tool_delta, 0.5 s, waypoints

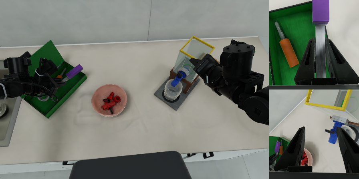R 200 451 327, -20 57 80, 75 61 -25, 43. L -306 628 371, 44 72 54, 71 10 -70, 14. Camera 722, 0 88 47, 100 0 0

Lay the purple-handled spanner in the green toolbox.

R587602504498514467501 L439488536497494489486
